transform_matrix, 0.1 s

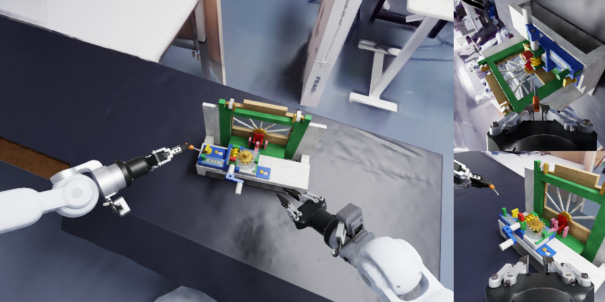R 460 -111 186, 48 66 -57, 81 -58 1, 24. L 501 171 205, 78 -55 -30, 3 51 -86, 10. Camera 198 -45 898, 42 14 -90, 31 -95 0
right matrix: 0.328 0.815 0.478 0.460 0.473 -0.580 0.664 -0.111 0.818 0.008 -0.575 0.186; gripper: 0.024
left matrix: -0.629 0.032 0.777 0.501 -0.657 0.511 -0.554 0.171 -0.415 -0.859 -0.300 0.205; gripper: 0.010

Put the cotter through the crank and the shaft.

right matrix: 0.328 0.814 0.478 0.460 0.473 -0.580 0.663 -0.111 0.818 0.008 -0.575 0.186
left matrix: -0.680 0.232 0.695 0.489 -0.458 0.605 -0.651 0.153 -0.572 -0.761 -0.305 0.201; gripper: 0.000
